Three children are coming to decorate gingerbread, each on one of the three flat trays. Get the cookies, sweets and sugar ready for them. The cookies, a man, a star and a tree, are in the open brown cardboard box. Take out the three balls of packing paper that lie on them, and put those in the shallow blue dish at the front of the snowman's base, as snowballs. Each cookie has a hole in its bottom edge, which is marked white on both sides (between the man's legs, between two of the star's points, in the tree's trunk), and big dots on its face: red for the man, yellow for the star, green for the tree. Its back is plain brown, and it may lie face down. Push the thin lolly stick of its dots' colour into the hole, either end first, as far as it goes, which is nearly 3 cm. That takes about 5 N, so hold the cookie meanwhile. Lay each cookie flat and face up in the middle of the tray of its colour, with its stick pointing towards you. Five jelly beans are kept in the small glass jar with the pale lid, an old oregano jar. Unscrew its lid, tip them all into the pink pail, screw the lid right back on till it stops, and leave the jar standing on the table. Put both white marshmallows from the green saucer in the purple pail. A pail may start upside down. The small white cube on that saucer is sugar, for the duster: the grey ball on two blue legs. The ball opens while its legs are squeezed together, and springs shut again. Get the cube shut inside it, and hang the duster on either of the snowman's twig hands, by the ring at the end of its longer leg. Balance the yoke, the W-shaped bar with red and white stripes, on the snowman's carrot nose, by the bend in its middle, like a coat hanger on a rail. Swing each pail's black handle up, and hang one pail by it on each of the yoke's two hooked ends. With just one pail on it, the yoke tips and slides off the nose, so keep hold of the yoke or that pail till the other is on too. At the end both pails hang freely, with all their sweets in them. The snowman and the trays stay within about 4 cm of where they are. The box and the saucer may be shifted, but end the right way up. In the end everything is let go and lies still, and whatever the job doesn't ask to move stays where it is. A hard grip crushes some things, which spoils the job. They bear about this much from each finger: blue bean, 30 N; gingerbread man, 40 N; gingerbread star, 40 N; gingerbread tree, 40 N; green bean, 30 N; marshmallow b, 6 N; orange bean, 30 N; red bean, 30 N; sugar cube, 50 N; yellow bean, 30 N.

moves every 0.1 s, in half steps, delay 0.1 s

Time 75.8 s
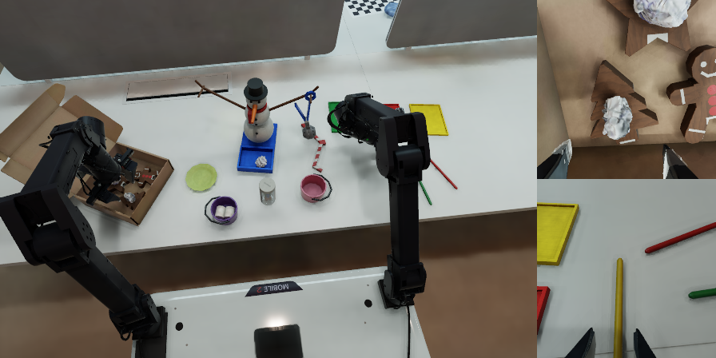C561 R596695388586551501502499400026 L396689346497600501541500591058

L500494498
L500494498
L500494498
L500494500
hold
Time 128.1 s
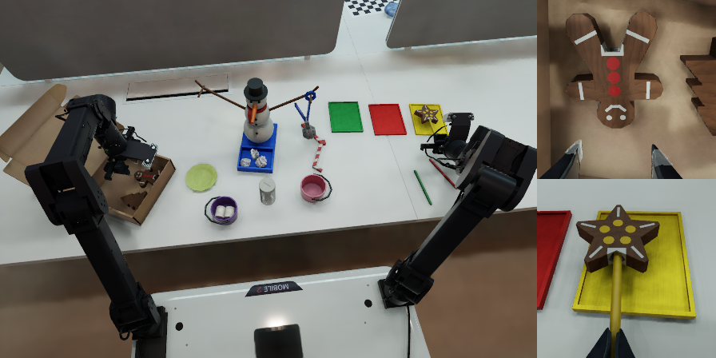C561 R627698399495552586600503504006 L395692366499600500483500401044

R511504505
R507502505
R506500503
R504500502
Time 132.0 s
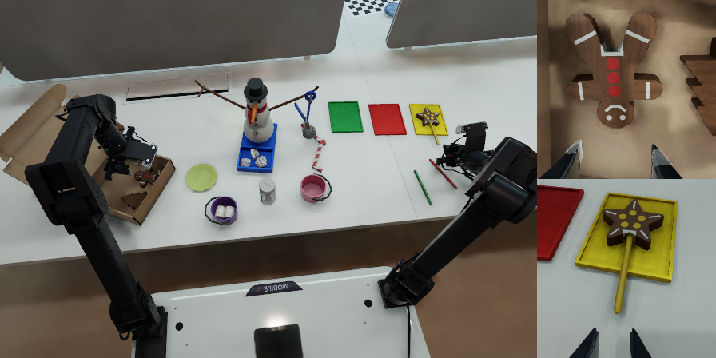C561 R631695383483553583598499521022 L395692366499600500483500401044

R491502426496472501500
R490498436496474500500
R488496452498478500500
R487494462500482502500
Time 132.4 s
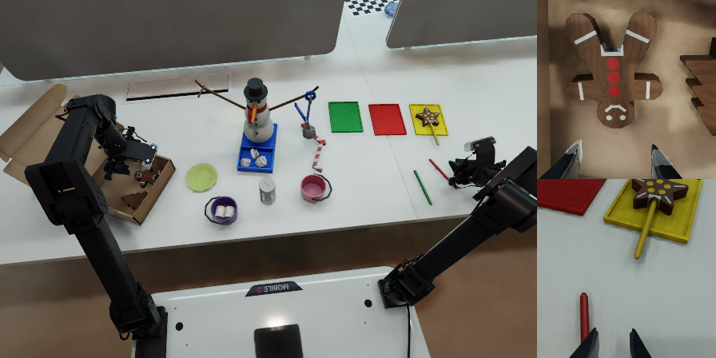C561 R632696371472556578594499534022 L395692366499600500483500401044

R488496466500484504500
R490498470500486504500
R489498474500488504500
R491496479501492506500
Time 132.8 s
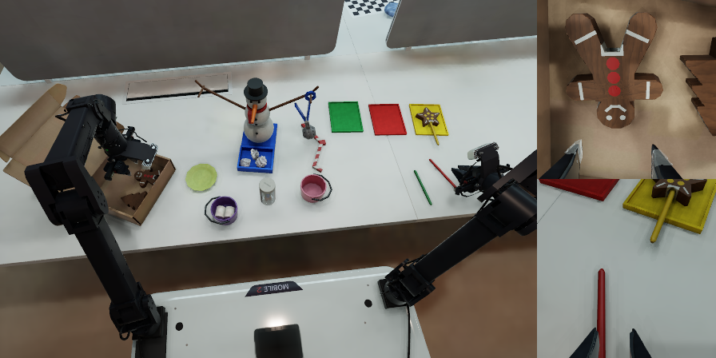C561 R632696366468557575591498541022 L395692366499600500483500401044

R490496485501494506500
R490498487501494506500
R492496485501492506500
R492496483501492506500
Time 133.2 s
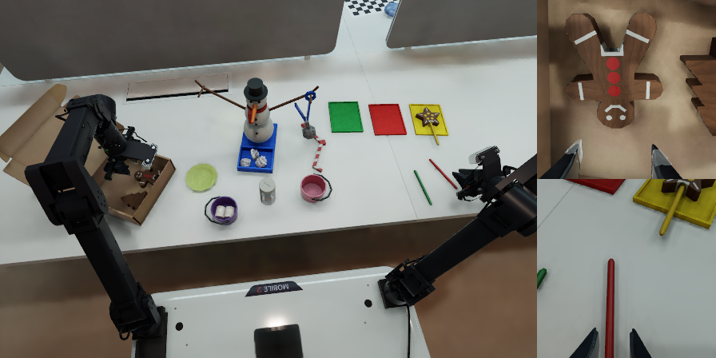C561 R632696363465557574590498544022 L395692366499600500483500401044

R491496489501496506500
R491496495501498506500
R490494499501498506500
R492494499501498506500
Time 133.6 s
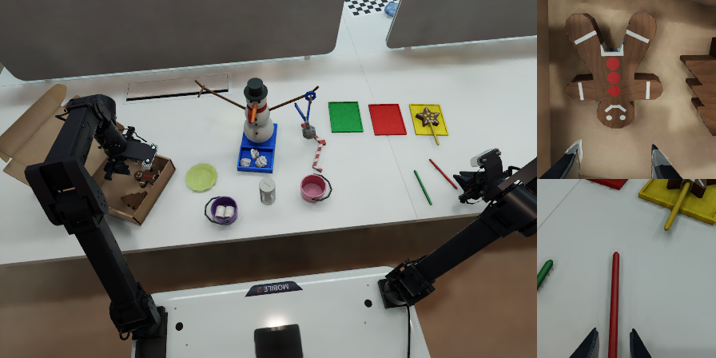C561 R631696361463558573589498546022 L395692366499600500483500401044

R492496499501500506500
R492496499501500506500
R494496499
R496498500
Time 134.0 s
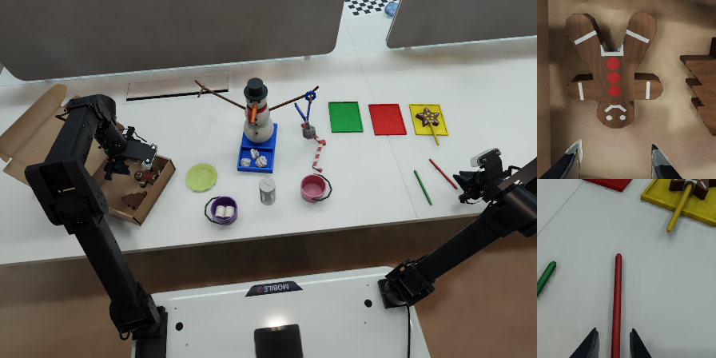C561 R631695361462557573589499546022 L395692366499600500483500401044

hold
hold
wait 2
R502516500 L500510502
R504534499 L502522502
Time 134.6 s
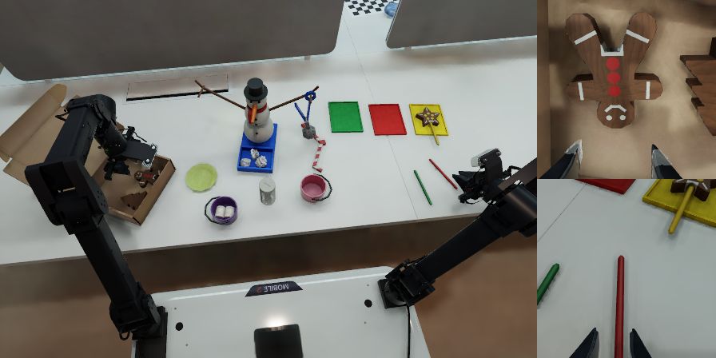C561 R631696361462556573589500546022 L395693366499600500483500401044

R504540499 L504534502
R502534498 L501536504500498500500
R502526500 L500532504
R502522500 L500528504
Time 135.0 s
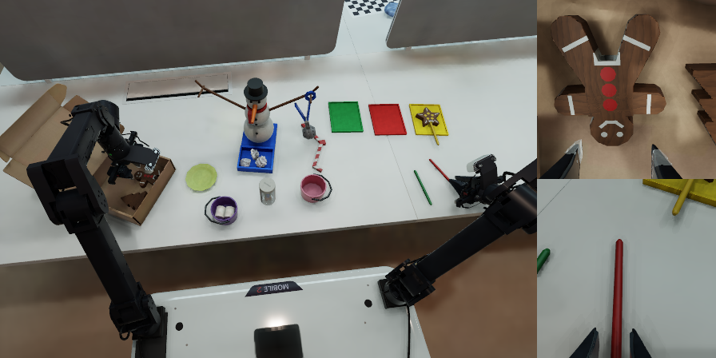C561 R631702361461556573589501546022 L395698366499600500484499401044

R502512500 L501516504
R500508500 L501514504
R500506500 L502516502
R500508500 L502520502
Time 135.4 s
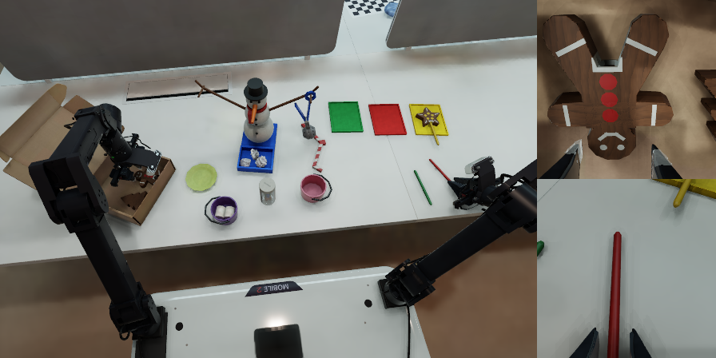C561 R631704361462556573589501546022 L395701366499600500484500401044

R500508498 L502520502
R498506498 L502514502
L502510502
L502510502
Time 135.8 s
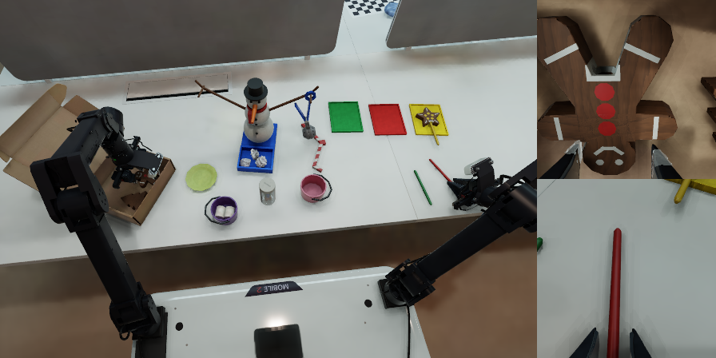C561 R631705361462556573589501546022 L395703366499600500484500401044

L502508502
L502506502
R500500500500500500478 L502504502500500500460
R500500500500500500478 L502504502500500500460
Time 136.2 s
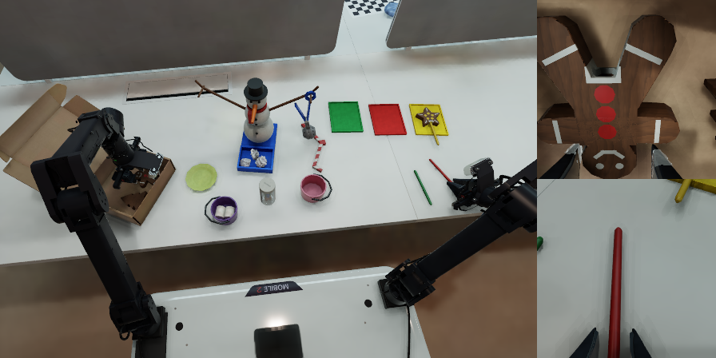C561 R631705361462556573589501546009 L395704366499600500484500401030

R500500500500500500492 L502504502500500500472
R500500500500500500495 L502504502500500500472
R500500500500500500495 L502504502500500500472
R500500500500500500495
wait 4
R498484500 L500482500
R496470500 L500464500
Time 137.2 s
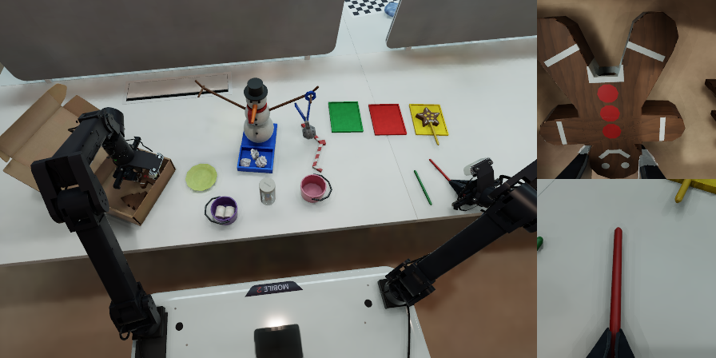C561 R631705361462556573589501546006 L395704367499600500484500401030

R476462499504498497495 L495438493
R458464499507496495495 L491420489
R442472497509496495495 L500418486500500496490
R434476500509496495495 L510424485
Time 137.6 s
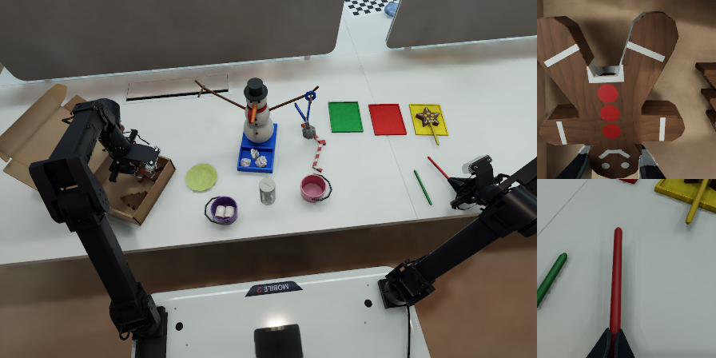C561 R626699359462555574588497547006 L395695368499600500484500401030

R434478500511496493495 L534440488503504490490
R436478500511496493495 L549452492506504487490
R436478500511496493495 L569460496508506483490
R436478500511494493495 L575466497508504483490
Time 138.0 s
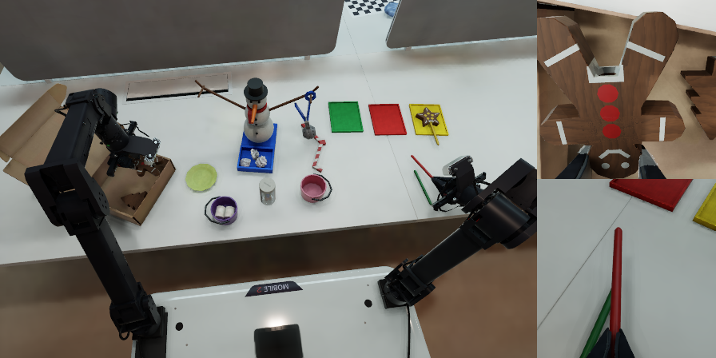C561 R610695358462552576586490550006 L403686367505600503482504402030

R436478500511494493495 L577470497508504483490
R436478500511496493495 L576470501510504481490
R436478500511496493495 L576468503510504481490
R439480501511498491495 L574468503510502481490
